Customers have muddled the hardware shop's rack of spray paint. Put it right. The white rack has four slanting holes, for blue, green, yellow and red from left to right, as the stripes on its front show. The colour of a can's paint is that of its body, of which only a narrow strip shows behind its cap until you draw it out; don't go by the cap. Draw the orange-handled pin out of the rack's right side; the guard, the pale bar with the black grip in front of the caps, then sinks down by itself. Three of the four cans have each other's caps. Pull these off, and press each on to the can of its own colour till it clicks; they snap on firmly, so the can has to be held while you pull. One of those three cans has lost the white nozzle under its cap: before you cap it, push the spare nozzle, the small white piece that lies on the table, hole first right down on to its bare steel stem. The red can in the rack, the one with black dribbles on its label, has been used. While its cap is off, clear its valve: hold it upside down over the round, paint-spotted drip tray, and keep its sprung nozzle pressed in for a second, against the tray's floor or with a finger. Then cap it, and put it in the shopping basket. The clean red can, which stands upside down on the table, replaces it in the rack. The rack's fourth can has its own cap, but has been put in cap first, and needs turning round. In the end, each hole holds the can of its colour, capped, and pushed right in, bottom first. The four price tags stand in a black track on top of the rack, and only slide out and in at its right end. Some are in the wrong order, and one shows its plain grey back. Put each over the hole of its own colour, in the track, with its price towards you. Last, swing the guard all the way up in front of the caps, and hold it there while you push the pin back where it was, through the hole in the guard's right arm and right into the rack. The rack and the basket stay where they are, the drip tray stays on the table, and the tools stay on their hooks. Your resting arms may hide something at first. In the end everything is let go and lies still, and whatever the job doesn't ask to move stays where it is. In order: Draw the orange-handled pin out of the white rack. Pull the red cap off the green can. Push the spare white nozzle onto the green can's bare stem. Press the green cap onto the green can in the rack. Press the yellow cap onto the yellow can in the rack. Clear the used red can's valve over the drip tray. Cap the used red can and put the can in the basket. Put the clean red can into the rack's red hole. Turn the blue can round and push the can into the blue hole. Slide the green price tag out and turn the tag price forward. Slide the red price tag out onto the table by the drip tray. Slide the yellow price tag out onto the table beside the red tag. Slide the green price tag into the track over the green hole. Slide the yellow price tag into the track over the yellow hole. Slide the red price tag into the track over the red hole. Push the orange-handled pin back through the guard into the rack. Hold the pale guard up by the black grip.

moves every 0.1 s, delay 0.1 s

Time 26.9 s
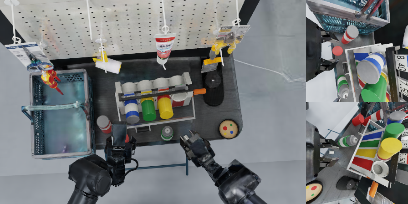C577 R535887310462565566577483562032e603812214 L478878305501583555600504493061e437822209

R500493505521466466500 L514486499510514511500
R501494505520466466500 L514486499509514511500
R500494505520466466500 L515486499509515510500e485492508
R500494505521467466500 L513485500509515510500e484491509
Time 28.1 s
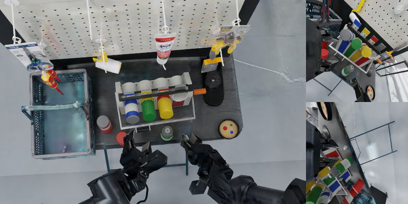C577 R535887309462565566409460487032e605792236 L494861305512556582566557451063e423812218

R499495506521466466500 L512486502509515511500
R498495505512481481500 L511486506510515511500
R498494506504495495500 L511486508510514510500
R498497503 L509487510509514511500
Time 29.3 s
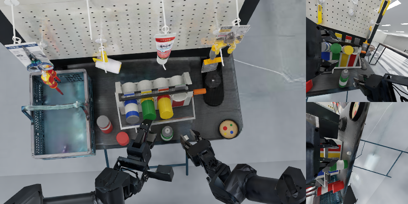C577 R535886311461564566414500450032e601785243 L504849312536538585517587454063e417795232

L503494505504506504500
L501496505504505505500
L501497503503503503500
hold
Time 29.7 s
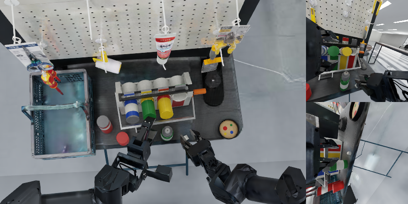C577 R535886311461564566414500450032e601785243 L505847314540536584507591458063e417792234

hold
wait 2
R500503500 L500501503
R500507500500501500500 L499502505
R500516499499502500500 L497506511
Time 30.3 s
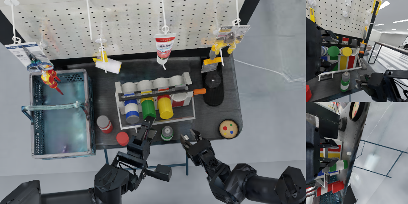C577 R535887311462564567414501450032e601786243 L505847315541535584507591459063e417792235

R499522499499503500500 L496509516
R498523499 L494510519
R498522497500502501500 L495510519499500501500
R499517497 L497508516
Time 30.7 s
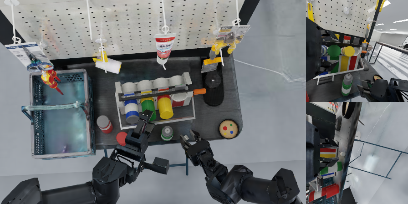C577 R536894312464564568412501452032e597791242 L503851321541536584506591458063e418792235

R498514497 L498505513
R498507499499500501468 L500503507500499500460
R499502499499500501468 L500500502500499500460
R500500500500501500480 L501499500500500500460
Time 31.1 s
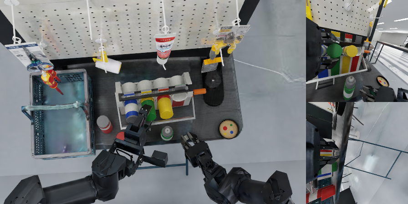C577 R535898311464564568412500453018e594795241 L502853325540536584506591458048e420792237

R500500500500501500486 L501500500500500500460
R499500499500500500486 L501500500500500500460
R499500499500500501486 L501500499500500500460
R499487498 L502497493
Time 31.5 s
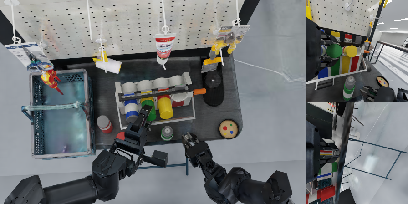C577 R536898311464564568412500453015e595794241 L502853325540536584506591458044e420792237

R500475496 L503494487
R504465496 L504489477
R507462494 L505485470
R507466494 L506486470
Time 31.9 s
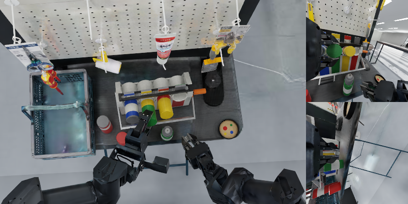C577 R535889308464564567412500453015e600788242 L503850319539537584505591458044e418792235

R506469495 L506486470
R506470494 L506485468
R506471493 L507484467
R505478495 L506484467e493506490
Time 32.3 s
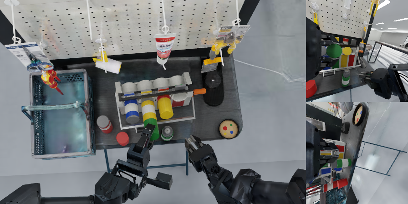C577 R537877305464564568412500453015e608780241 L505844307539537584505591458044e415792233

R504485497e512493493 L505484466499501498490e493507490
R503490498e509497494 L504486471498501498490
R502494499492515515490 L495488479494501496490
R501498499483529530490 L487490483490501494490
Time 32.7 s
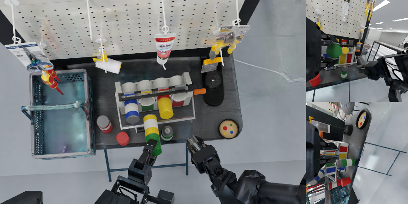C577 R538871304464564568410495457015e613777238 L506839294541539582506589455044e411792230

R501502497481534536490 L476492491487501492490
R502505494481534536490 L473494496485502491490
R501506492480533536490 L468495501485502492490
R500505493480534536490 L469494501485502491490
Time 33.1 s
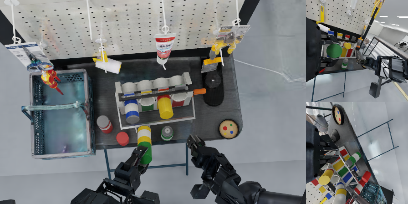C577 R538870305464564568418444509015e616785232 L498839288550551570513575436044e399786222

R500503495480534535490 L467494502485501491490
R499504494480533536490e502525475 L467495502484501492490
R501503495481534536490e501526474 L468495502484501492490
R502506493480534536490 L468495503485501492490
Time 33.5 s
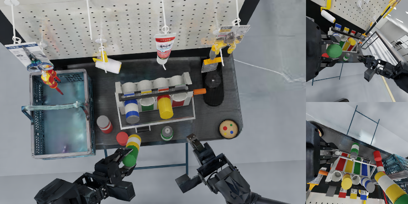C577 R538870306464564568473423558015e616793224 L487838286560560553519554418044e388777212

R500506492480533536490 L468496502485501492490
R499504495481533535490 L468496502485501492490
R499504495480534535490 L480496503492500496490
R499505494480534536490 L492497505
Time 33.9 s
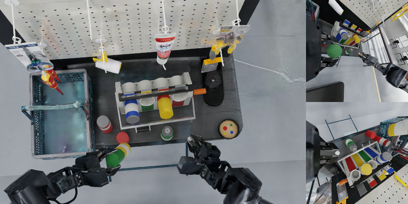C577 R538870305464564568543447573015e615802215 L475838285568563537521532408044e384772206

R500505495480534536490 L502497502
R501507494480534536490 L502497501
R496505495487521520490e480523479 L502497501
R491504493494508504490e483515491 L501497501
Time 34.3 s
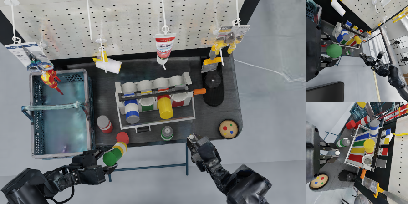C577 R539870305465565568587497549015e609811206 L474838286567564537522531407044e384772206

R477496494495506500490 L501497501
R473492495494506499490 L501497501
R475489499496504500490 L501497501
R480489501497504500490 L501497501
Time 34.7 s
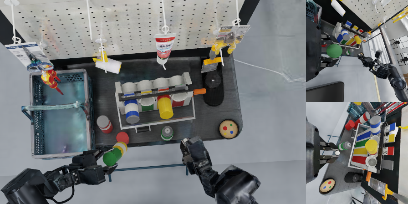C577 R532871302472571565592500540015e601817206 L474838286567564537521531408044e384772206

R483492500497504500490 L501497501
R483493499497503500490 L501498501
R487495499497503500490
R490496500498502500490
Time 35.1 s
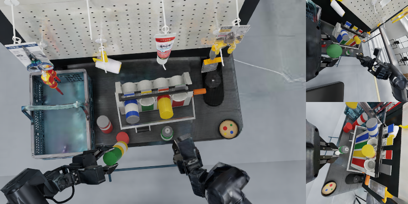C577 R526868301477574563594500535015e594819209 L474837286568563537521532408044e384772206

R492497500499502500490
R493497500498502500490
R492497499498502500490
R492496500499502500490
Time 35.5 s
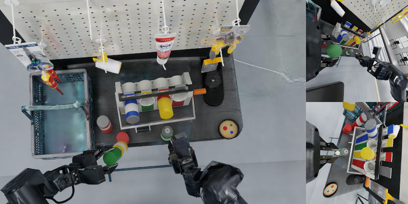C577 R523867301479576562595500532015e590820210 L474837286568563538522532408044e384772206

R494498499
R498499500
hold
hold
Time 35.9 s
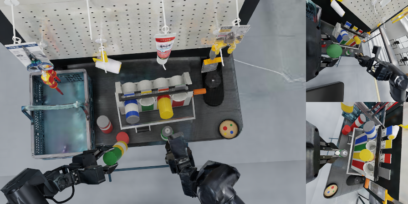C577 R521867301480576562595500531015e587821211 L474837286568563538522532408044e384772206

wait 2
R497500509
R494500519
R492498522
R492497520
R494498513
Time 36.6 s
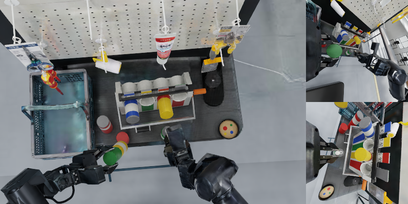C577 R520867307480577561595500530015e584820215 L474837286568563538522532408044e384772206

R496499509
R496502507
R497504504e503495508
R498504501e505496506
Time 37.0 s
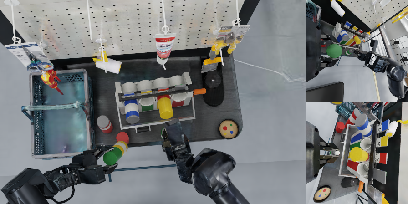C577 R519867311480576561595500530015e582819218 L474837286568563538522532408044e384772206

R503506501
R502506501
R500506500
R500506500
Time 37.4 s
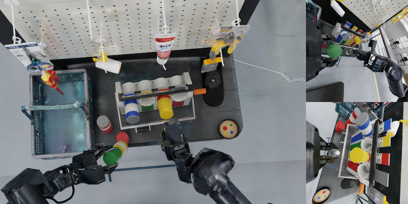C577 R518869311480576561595500531015e584818219 L474837286568563538522532408044e384772206

R500506499
R500507499
R500505499
R500503499e503498503
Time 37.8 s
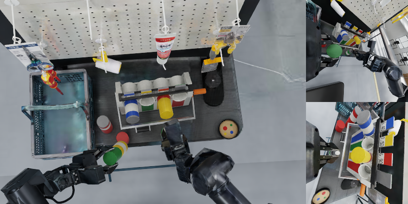C577 R518871311480576562595500531015e584818219 L474837286568563538522532408044e384772206

Re503497503
hold
hold
hold
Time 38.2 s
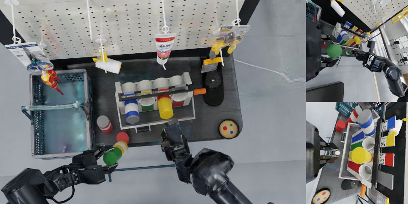C577 R518872311480576561595500531015e584817220 L474837286568563538522532408044e384772206

hold
R501503499
R501506498
R501508497
R502508496
R502507496
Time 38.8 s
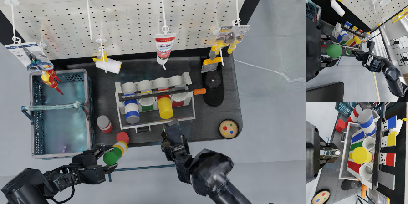C577 R518872311480576562595500531015e585818219 L474837286568563538522532408044e384772206

R502507495
R501504496
R501501498
R501501498498500499520
